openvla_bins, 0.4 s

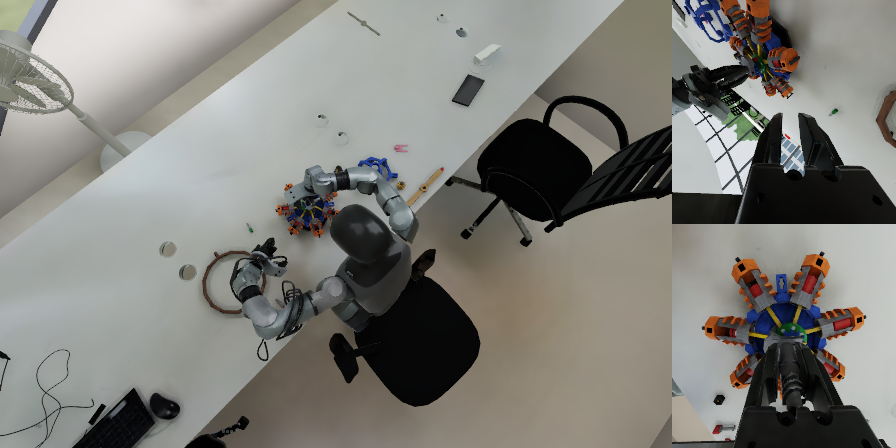R -104 -81 1208, -23 41 88, -47 -84 27, 17. L -219 59 1120, 18 -51 84, -62 61 50, 17. Camera 1235, -1 -30 -95

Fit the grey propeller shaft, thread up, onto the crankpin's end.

128 129 127 128 115 86 0 128 128 128 128 128 128 53
